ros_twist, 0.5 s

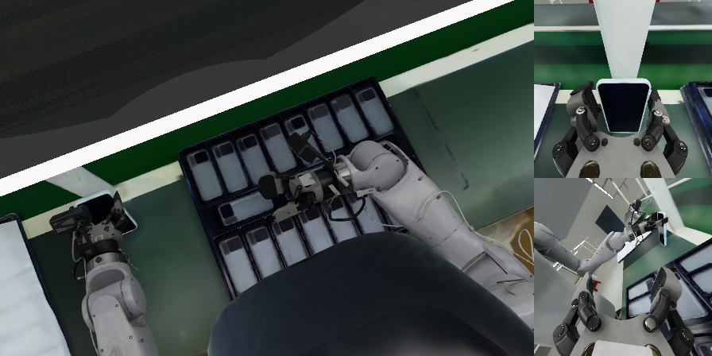R 333 -37 217, 5 100 6, 72 0 -70, 104. L 493 305 121, 94 1 -33, 1 -100 1, 86. Camera 191 18 1015, 23 -9 -97, -39 -92 0

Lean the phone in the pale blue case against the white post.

right_twist: {linear: {x: 0.000, y: 0.000, z: 0.000}, angular: {x: 0.00, y: 0.00, z: 0.00}}
right_gripper: {position: 0.104}
left_twist: {linear: {x: 0.000, y: -0.001, z: 0.000}, angular: {x: 0.00, y: 0.00, z: 0.00}}
left_gripper: {position: 0.106}
